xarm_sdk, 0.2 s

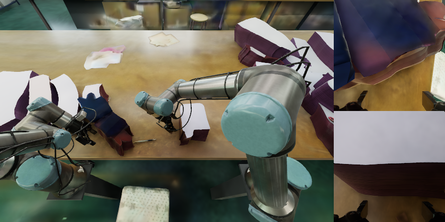R 318 -61 18, 0 -58 -81, -100 0 0, 87. L 213 403 36, -14 -49 -86, -88 -34 33, 88. Camera -112 -2 762, 58 0 -81, 0 -100 0
right.set_servo_cartesian([318.4, -60.7, 17.7, -179.8, -35.5, -90.3])
right.set_gripper_position(846)
left.set_servo_cartesian([212.7, 403.2, 36.2, 158.8, -22.5, -60.5])
left.set_gripper_position(850)

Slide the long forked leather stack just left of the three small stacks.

right.set_servo_cartesian([317.2, -77.4, 10.2, -179.9, -35.5, -90.5])
right.set_gripper_position(845)
left.set_servo_cartesian([225.7, 395.0, 28.5, 160.7, -26.2, -60.9])
left.set_gripper_position(849)
